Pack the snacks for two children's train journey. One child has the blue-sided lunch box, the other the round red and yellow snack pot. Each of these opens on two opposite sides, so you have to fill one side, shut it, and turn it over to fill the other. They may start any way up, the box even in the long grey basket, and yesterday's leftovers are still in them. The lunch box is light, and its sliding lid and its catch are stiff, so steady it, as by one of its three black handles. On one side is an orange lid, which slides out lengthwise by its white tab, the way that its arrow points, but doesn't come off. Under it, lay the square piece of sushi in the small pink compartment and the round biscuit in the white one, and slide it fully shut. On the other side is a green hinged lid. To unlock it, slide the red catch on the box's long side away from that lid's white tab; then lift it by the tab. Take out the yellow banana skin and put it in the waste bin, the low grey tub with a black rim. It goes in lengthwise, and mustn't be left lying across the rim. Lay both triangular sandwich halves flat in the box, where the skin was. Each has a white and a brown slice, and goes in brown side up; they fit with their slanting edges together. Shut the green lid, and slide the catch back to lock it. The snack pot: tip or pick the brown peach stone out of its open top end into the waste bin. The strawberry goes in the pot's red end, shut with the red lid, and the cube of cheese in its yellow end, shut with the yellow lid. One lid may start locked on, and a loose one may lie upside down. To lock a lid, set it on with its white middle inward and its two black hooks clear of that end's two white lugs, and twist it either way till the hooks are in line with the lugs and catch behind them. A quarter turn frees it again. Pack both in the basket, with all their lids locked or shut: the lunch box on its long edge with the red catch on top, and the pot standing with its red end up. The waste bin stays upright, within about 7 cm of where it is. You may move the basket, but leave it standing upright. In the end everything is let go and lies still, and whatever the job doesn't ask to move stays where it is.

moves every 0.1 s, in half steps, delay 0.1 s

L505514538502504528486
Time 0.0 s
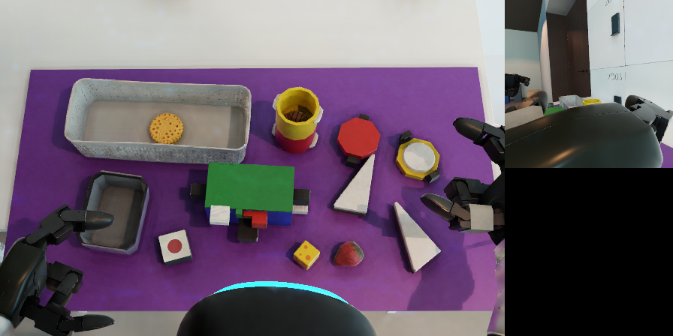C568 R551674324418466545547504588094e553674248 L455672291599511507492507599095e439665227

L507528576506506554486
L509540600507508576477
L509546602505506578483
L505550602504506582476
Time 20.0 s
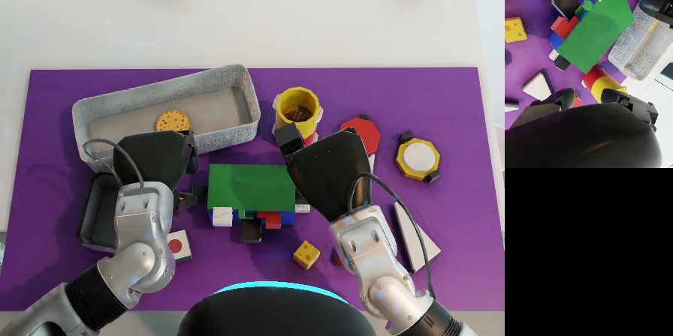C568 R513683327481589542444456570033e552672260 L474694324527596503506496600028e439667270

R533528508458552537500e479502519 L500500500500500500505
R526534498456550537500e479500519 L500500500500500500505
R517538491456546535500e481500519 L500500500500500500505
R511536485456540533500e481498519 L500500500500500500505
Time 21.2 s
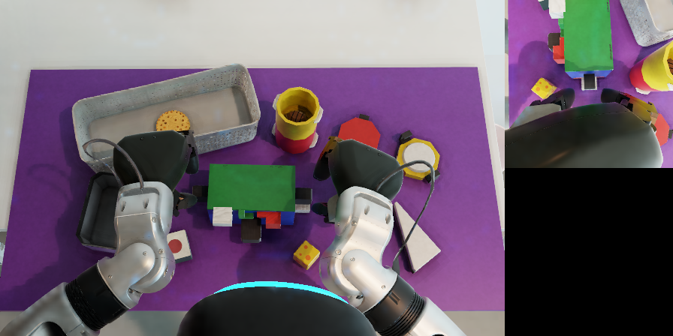C568 R516696321450586504508499600033e544672266 L474694324527596503506496600028e439667270

R502498506 L500500500500500500505
R502498506 L500500500500500500505
R502496506 L500500500500500500505
R502496504 L500500500500500500505
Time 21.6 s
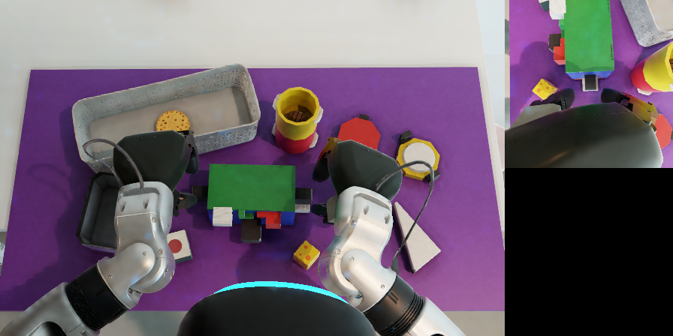C568 R516696321449586504508500600033e544672266 L474694324527596503506496600028e439667270

R502496504 L500500500500500500505
L500500500500500500505
L500500500500500500505
L500500500500500500505
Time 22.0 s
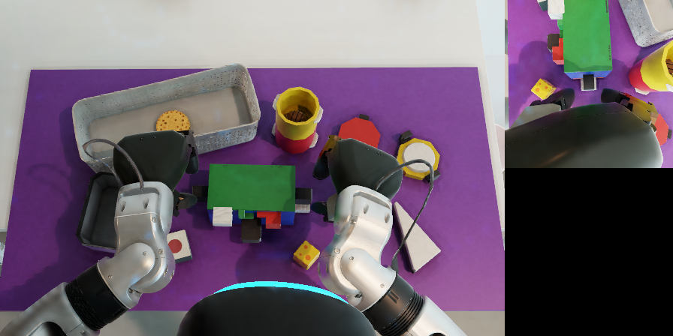C568 R516695322450586505508499600033e544672266 L474694324527596503506496600028e438667270

L500500500500500500505
L505480490513522513505
L509458481528546526505
L516458471539564535505
L526472466540568533505
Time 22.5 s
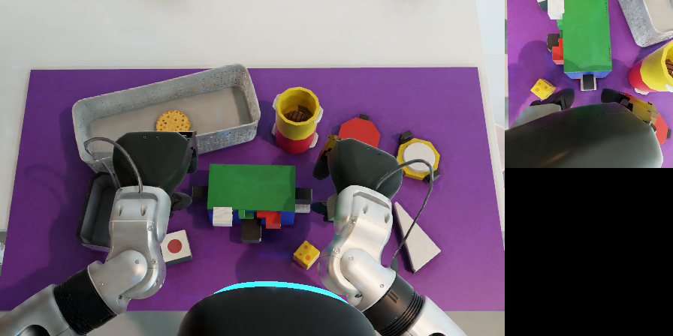C568 R516695322450587505508499600033e544672266 L473689322515598511526485595028e434664268

L527486462540568533506
L527490462543570535506
L527494462543570535506
L529498460541570535506
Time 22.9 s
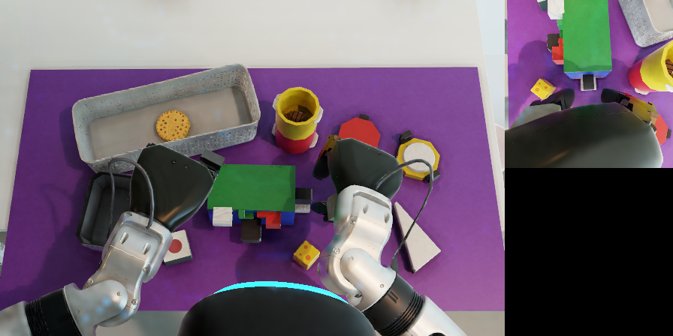C568 R516695322450587505508499600033e544672266 L477688316503595532565474572029e427658265

L527500458539568535506
L527502456539568535506
L525506456541568535506
L523510456539570537505
